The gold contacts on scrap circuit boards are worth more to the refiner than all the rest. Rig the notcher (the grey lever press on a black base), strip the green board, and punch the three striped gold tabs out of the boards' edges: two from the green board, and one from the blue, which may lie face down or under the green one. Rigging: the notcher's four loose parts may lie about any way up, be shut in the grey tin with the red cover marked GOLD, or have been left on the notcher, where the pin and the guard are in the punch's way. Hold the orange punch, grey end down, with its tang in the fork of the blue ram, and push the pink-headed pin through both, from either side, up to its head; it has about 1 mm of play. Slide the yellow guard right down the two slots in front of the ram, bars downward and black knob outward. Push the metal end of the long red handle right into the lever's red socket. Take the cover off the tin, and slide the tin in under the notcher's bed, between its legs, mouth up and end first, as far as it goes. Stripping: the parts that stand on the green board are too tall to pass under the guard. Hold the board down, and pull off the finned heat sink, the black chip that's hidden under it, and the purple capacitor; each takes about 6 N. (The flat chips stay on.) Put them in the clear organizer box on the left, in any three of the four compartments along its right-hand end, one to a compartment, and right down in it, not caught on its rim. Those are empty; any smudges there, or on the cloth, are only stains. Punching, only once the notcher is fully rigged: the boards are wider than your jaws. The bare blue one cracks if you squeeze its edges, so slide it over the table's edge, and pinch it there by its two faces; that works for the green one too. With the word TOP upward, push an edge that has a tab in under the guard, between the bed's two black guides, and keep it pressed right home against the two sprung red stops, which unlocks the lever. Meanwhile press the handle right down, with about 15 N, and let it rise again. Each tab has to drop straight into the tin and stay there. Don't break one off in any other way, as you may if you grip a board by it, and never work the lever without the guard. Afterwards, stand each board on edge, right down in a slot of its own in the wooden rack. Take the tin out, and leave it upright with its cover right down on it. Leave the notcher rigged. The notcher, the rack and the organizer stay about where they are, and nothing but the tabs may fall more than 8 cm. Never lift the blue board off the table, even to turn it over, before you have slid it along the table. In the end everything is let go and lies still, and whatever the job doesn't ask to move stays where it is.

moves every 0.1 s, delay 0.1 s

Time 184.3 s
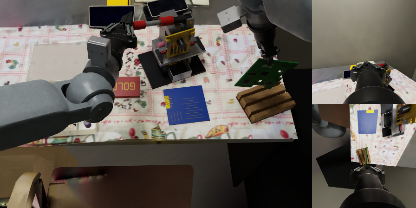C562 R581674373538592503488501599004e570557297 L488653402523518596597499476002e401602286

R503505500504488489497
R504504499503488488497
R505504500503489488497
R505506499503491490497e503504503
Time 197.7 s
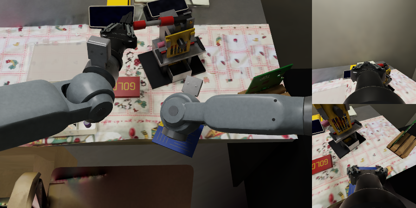C562 R532722361518588543592500461094e597616306 L488653402523518596597499476002e401602286

R498502496
R498502496
R498502496
R498502496
R498502496
R498502497
R498502497
R499502497
R499502497
R499502497
R500493501
R500485505
R501477501501499504460
R502473494503498509460
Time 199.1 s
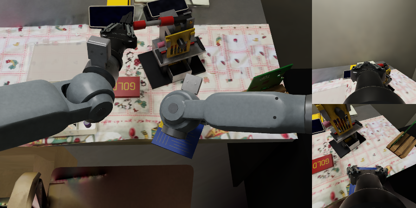C562 R532719360517589542592501461089e599615305 L488653402523518596597499476002e401602286

R504481483503497514460
R503489478504497517464
R505493475504497517476e551511460
R503494473503497518488e548512456
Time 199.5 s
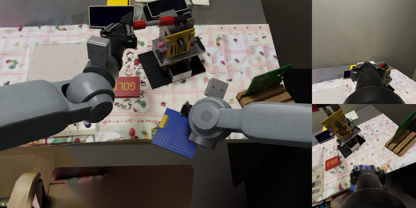C562 R533712355497588548591522465036e616613294 L488653402523518596597499476002e401602286

R503495473503497518500
R504495474504497517500
R504496475503497517500
R505499476503497517500
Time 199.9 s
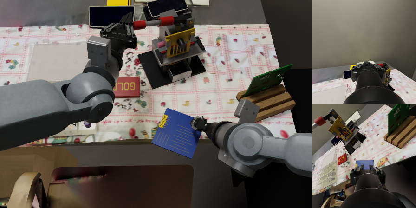C562 R534710345472581552583547472030e633616275 L488653402523518596597499476002e401602286

R505500480504498517500
R506503479503498517500
R506504482503498517500
R507506485503499516500
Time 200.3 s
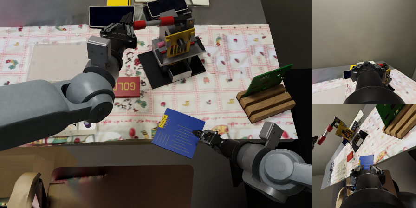C562 R534708336449566555568570479030e642616258 L488653402523518596597499476002e401602286

R508509488504500516500
R508510489504500516500
R509513490504500516500
R508514492504500516500
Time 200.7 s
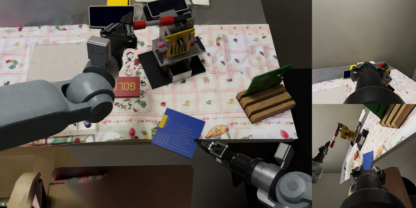C562 R534709332435549558551585485030e644617252 L488653402523518596597499476002e401602286

R507517492503500516500
R506516493503500516500
R505513496502500508500
R504512497502500507500
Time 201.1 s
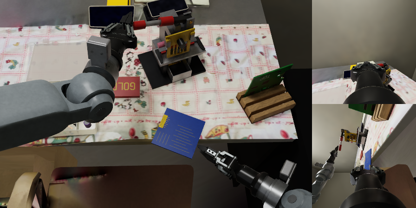C562 R536713328425526560526596491030e642624255 L488653402523518596597499476002e401602286

R502505498503500511500
R504511496502500509500
R504507499502500504500
R502506499502500505500
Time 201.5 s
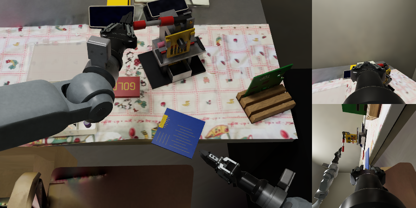C562 R537716326422514561513599494030e639632259 L488653402523518596597499476002e401602286

R501504499503500508500
R501509496502499509500
R503507498502500507500
R503505500501500503500e497511497
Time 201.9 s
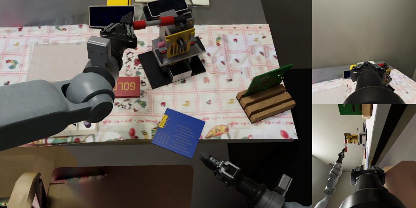C562 R537718325421502561501600498030e636638261 L488653402523518596597499476002e401602286

R501502501e500504495
R501500502
hold
hold
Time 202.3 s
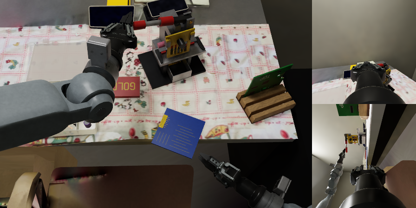C562 R537719325421501561499600498030e635640260 L488653402523518596597499476002e401602286

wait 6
R493502506500499500500
R487504510500498500500
R488501508
R490500506
R490501507500499500500
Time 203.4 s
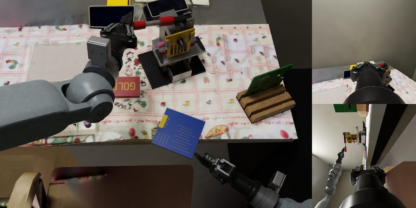C562 R534720328420501560500600498030e634642262 L488653402523518596597499476002e401602286

R488499507
R494499505
R494500503
R494500504
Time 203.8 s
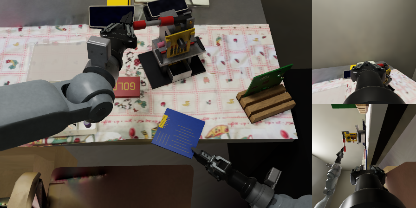C562 R531720330419501559500600498030e632643263 L488653402523518596597499476002e401602286

R492499505e499505498
R493499505e499505497
R493500503
R494500501
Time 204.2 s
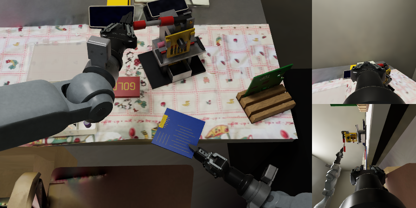C562 R529720332419501559500600498030e632644263 L488653402523518596597499476002e401602286

R496500500500500500471
R498500500500500500471
R498499500500500500483
hold
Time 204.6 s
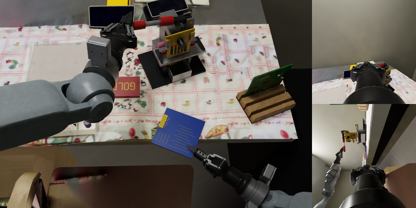C562 R528720332419501559500600499004e632645263 L488653402523518596597499476002e401602286

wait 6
R500488499
R500476500501500499497
R502473504507500495497
R501478506511499491497
